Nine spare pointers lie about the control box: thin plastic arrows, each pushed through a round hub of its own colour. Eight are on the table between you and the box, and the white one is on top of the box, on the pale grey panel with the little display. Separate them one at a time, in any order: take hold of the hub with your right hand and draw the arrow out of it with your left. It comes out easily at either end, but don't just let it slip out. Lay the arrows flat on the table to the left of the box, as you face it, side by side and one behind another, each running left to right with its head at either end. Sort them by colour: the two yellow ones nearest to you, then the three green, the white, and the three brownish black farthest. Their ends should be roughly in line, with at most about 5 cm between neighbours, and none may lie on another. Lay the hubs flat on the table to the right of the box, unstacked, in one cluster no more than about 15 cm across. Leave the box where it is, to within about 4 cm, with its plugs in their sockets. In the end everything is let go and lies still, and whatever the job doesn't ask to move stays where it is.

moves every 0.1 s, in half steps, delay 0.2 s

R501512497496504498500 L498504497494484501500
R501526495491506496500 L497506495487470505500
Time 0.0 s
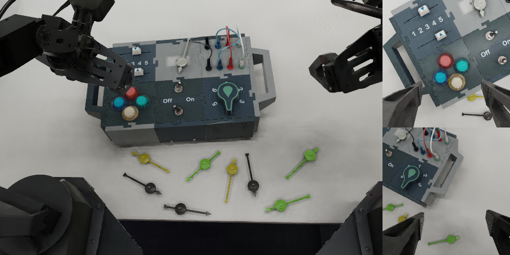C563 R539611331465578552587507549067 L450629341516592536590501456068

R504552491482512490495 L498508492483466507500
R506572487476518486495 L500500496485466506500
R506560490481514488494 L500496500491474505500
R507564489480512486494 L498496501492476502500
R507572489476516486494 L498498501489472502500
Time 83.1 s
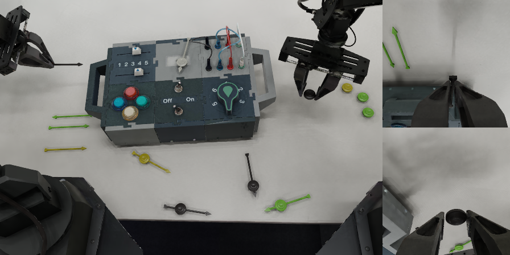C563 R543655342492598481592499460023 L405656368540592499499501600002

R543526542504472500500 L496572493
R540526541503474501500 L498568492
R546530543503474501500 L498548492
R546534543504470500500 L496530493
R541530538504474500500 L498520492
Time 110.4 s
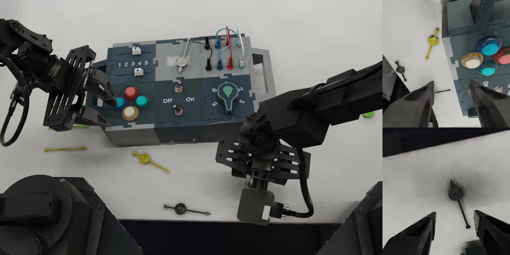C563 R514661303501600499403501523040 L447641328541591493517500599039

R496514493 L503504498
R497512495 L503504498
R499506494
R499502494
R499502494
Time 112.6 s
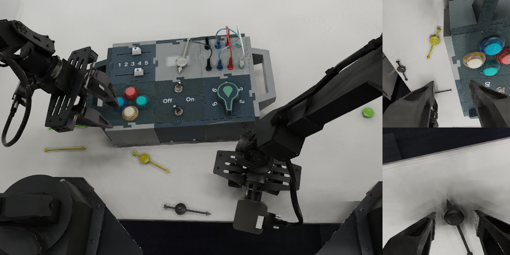C563 R512674302500600499403500523040 L447642327541591492517501599039

R505504501500500500495
R505502501500502500494
R507502500499500498494
R507502500499500498494
R504502500499500498494
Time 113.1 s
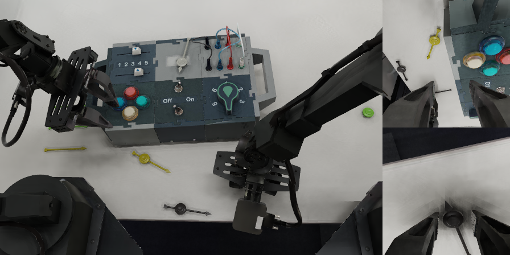C563 R512675302499600499403499523034 L447642327541591492517501599039

R504502500499500498494
R504500500500500500494
R503500501500500500494
R501498502500500500494
R503500501500500500495
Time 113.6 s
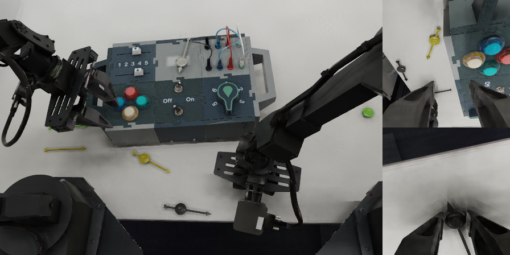C563 R513675302499600499403500524024 L447642328541591492517501599039

R501498502500500500495
R499488503500502500507
R498474504
R490458506501494502500
R482448506501486502500
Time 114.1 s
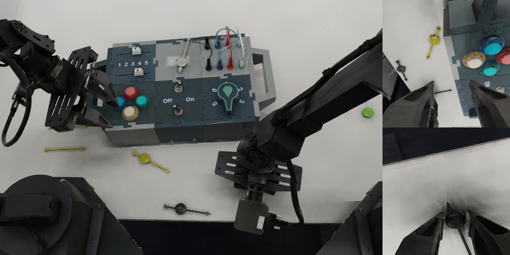C563 R513674302500600498403500524023 L447642328541591492517501599039

R481454507503472501500
R477462509504462502500
R475466508505456504500
R473468509503456505500
R472468507503454505500 L510500497502502499500
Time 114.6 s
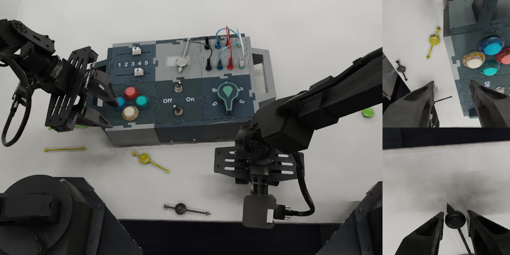C563 R513667303502600498401502510023 L447642328541591492517501599039

R469468507503454505500 L517502493
R469468507505454504500 L541504483501506497500
R467466508505454504500 L560508472498508497500
R469470507503458505500 L574510464497510495500
R471472506503462505500 L576512460497510495500
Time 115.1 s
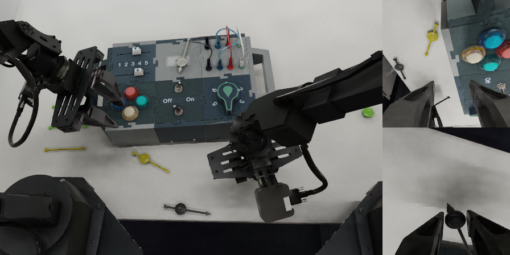C563 R510661304501600500404501473023 L452642327541591493518500598039

R473474505503468505500 L571512463497508495500
R473474505503468505500 L569514464497508495500
R471474506503468505500 L565516461495508496500
R473476505503472505500 L559516463495508496500
R476482503503480505500 L541512471496504498500
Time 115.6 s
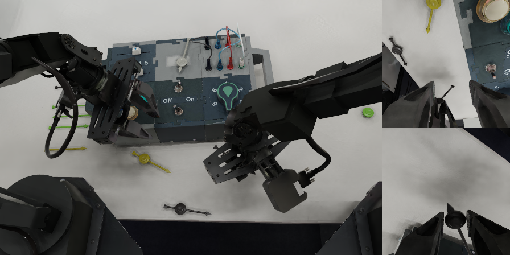C563 R508657305500600501415501448023 L468644321544589490525499597039

R478482502503480505500 L531512475496502498500
R476480503503480505500 L528512477
R474480504503480505500 L525512479496504500500
R478482502503482505500 L520510479
R478484502503484505500 L516508484
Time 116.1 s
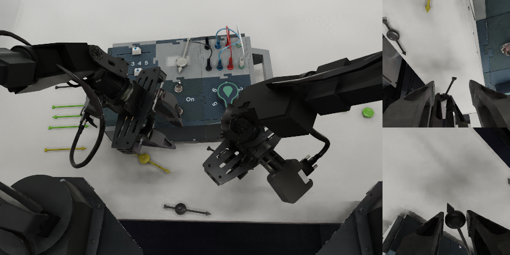C563 R506654306499600501424500435023 L478645317546588488529499596039

R478484502503488505500 L516506488499502498500
R479486501500492504500 L511504491
R478484502501486506500 L509504492
R478482502503482505500 L508504490
R475478505503480505500 L512506488
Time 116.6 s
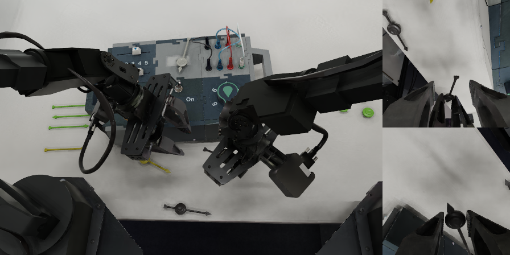C563 R505653306499600501430500428023 L481646314546587486529500596039

R477480504503480505500 L510506489497504499500
R479484503502488503500 L507504491
R482488501502494503500 L502502496
R482490501
R483490503
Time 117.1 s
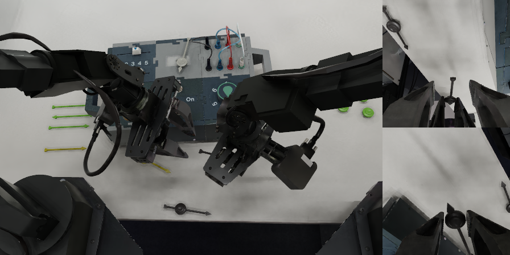C563 R504651307498600501438500421023 L483647313547587485530500595039

R482490501503496505500
R488494500
R490496499
R496498500
hold
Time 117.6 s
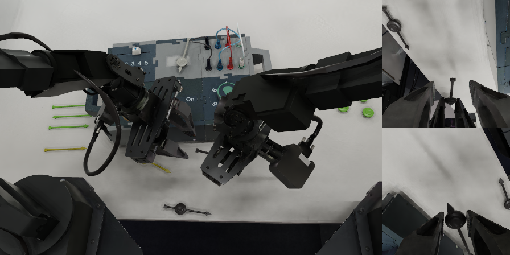C563 R503650307497600502439499421023 L483647313547587485531500595039

hold
hold
L508506498500500500495
L515510498502500499495
L531518493502500499494
L545522490500500500494
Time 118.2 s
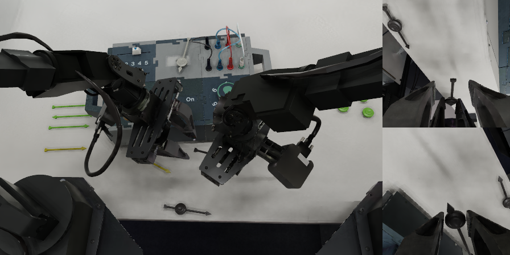C563 R502650307496600502440499420023 L483648312547587484531501595037

L542514489500500500494
L534506491503498501494
L518502499501498502494
L507500500500498500494
L499500503500498500494
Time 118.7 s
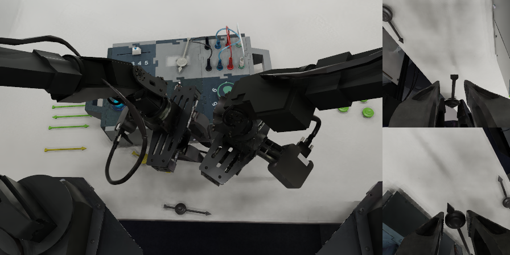C563 R502650307496600502440499420023 L491651310546587484532500595026

L499498503500498500494
L499500503500498500494
L498498504500498500494
L499498503500498500494
L498500504500498500494
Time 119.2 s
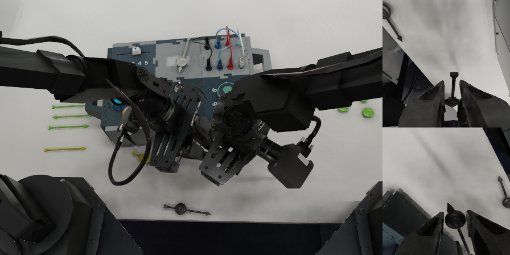C563 R502650307496600502440499420023 L492651310546587484532500595016

L498500501500498500495
L498500501500498500495
L498500501500500500495
hold
hold
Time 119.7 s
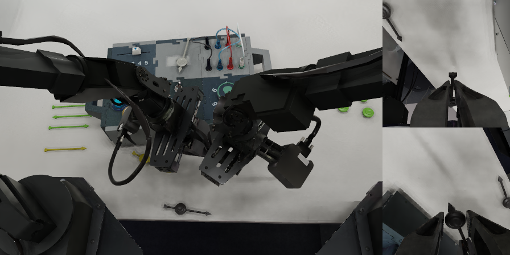C563 R502650307496600502440499420023 L492651310546587484532500595003

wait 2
L488500503500500500507
L476502507
L458502511
L445504514
L434502522
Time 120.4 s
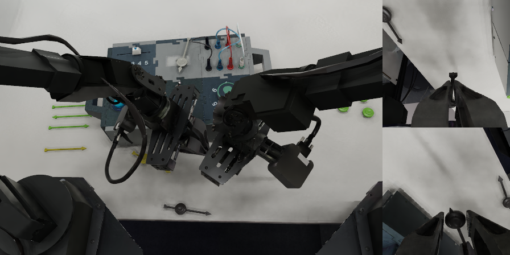C563 R502650307496600502440499420023 L489651311547587485531500595002

L427502527
L446500518
R508500502 L449496521
R512498505 L445492525
R520498507 L432492538
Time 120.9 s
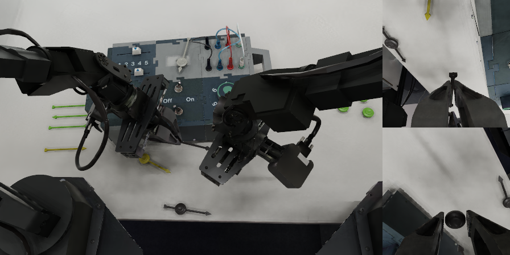C563 R502650307496600502440499420023 L477651317547587485530500595002

R518498508 L450490534
R530498512499512498500 L451490536500498500500
R544496516499520498500 L446488539501500502500
R553494522499524498500 L436486549501496502500
R544498516498518497500 L452490537
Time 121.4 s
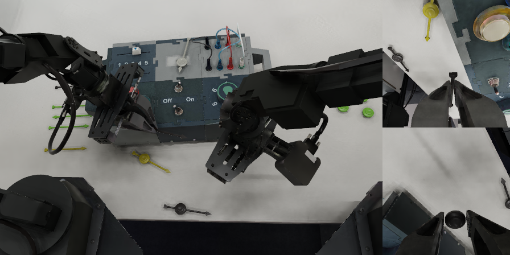C563 R505649308495600503439499421023 L464649324547587485530501595002

R547498516498520497500 L451492536501496502500
R551496516496526498500 L447492540501496502500
R558496519497530499500 L436490549501492502500
R544498516499524498500 L451492538501494502500
R544498516499524498500 L452494540499496503500
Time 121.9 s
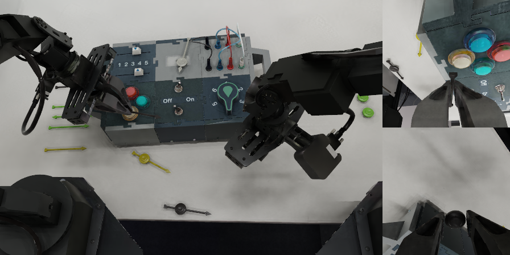C563 R515647312496600503428499431023 L452646333546588488525500597002

R550498514498526497500 L447494548501496502500
R561498520498530497500 L438494553501494502500
R548500514498524497500 L452494540501494502500
R548504514496524498500 L453498542501494502500
R550508514496526498500 L449498551501494502500
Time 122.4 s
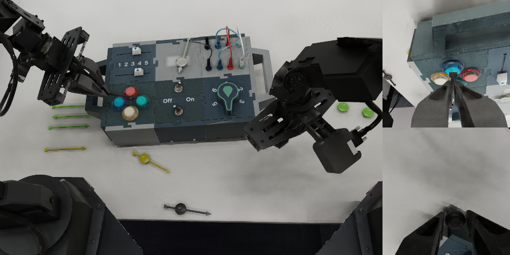C563 R523646316497600503418499443023 L441645342546589490520501598002

R560508518496530498500 L438498557501494502500
R547508512496522498500 L454498544501496502500
R546512510496522498500 L454498544501496502500
R549516513496526498500 L449500551502494503500
R554518517498530497500 L440498559502492503500
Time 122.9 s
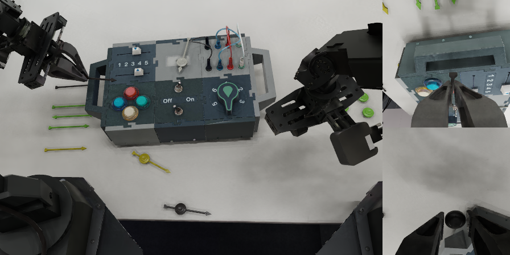C563 R533646320498600503409499459023 L429644352545589493514501599002

R542516512499524498500 L453498546501494502500
R543520510497522499500 L452500545499494503500
R548526511496526498500 L449502551499492503500
R555530514496530498500 L440502559502490503500
R542524508496522498500 L453500546502492503500
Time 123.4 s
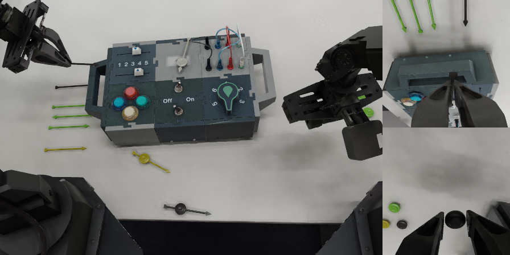C563 R542648324498600503403499475023 L419645362544590495509501600002

R545530509495524499500 L457516542502494503500
R553538511495530499500 L458534543501492502500
R553538511495532499500 L459536540501492502500
R552536509496530498500 L469550530502492503500
R552538509496530498500 L479564524502494503500
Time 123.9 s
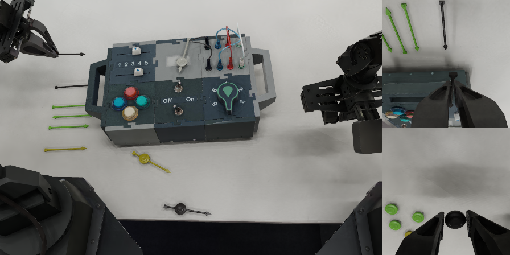C563 R552653327499600502400499494023 L409649371543590497503502600002

R554538510495532499500 L486572520502494503500
R557544510495534499500 L490574515
R554546510496536500500 L493572511
R548540511497532499500 L495564508
R537540511497526499500 L498540508
